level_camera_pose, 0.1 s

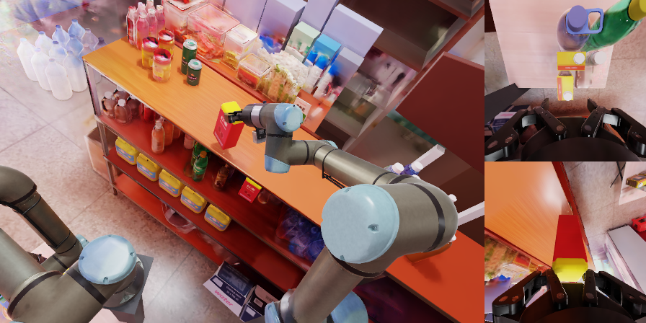R 162 726 722, -36 70 62, -86 0 -51, 53. L -459 1447 312, 10 99 13, -81 0 59, 87. Camera 1730, 21 79 57, 97 -26 0
R540682431464570562414500449053 L385862328510599513419500559087

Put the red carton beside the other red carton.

R537685412474571566407500464013
